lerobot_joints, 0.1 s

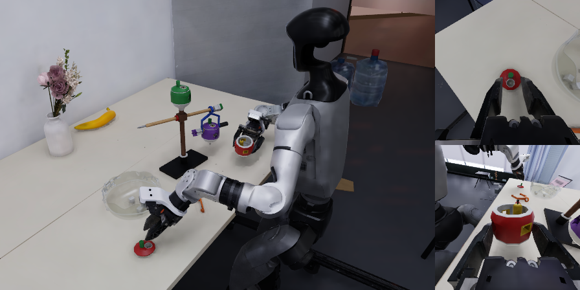R joints -30 -44 45 21 35 -29 67, 220 -35 68, -11 96 -25, 98 15 14, 60. L joints 6 53 23 -5 -89 42 52, 241 413 59, 48 51 -71, 73 -68 0, 30. Camera -264 889 718, 46 -72 -52, -84 -54 0
{"right_j1.pos": -30.3, "right_j2.pos": -44.4, "right_j3.pos": 45.3, "right_j4.pos": 20.7, "right_j5.pos": 35.3, "right_j6.pos": -29.2, "right_j7.pos": 67.0, "right_grip.pos": 70, "left_j1.pos": 6.2, "left_j2.pos": 53.4, "left_j3.pos": 22.8, "left_j4.pos": -4.8, "left_j5.pos": -89.1, "left_j6.pos": 41.5, "left_j7.pos": 51.9, "left_grip.pos": 35}

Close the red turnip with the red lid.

{"right_j1.pos": -30.3, "right_j2.pos": -44.4, "right_j3.pos": 45.3, "right_j4.pos": 20.7, "right_j5.pos": 35.3, "right_j6.pos": -29.1, "right_j7.pos": 67.0, "right_grip.pos": 53, "left_j1.pos": 4.7, "left_j2.pos": 52.5, "left_j3.pos": 19.7, "left_j4.pos": -0.7, "left_j5.pos": -85.1, "left_j6.pos": 39.9, "left_j7.pos": 47.8, "left_grip.pos": 36}
